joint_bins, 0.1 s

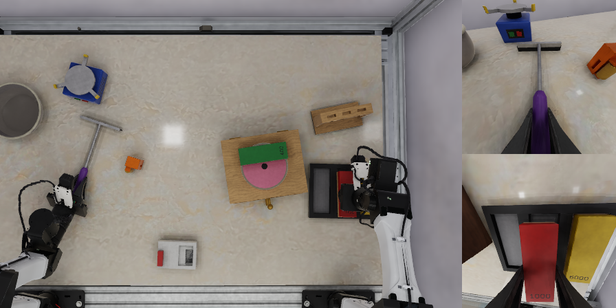R joints -7 97 64 -55 -7 -5, 299 -420 60, 5 11 -99, -3 -99 -11, 44. L joints -11 103 13 61 6 3, 339 314 13, 83 -27 -49, -31 -95 0, 20. Camera 355 -94 1230, 5 -1 -100, 0 -100 1

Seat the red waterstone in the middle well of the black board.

128 128 128 128 128 128 0 128 133 128 134 128 128 0
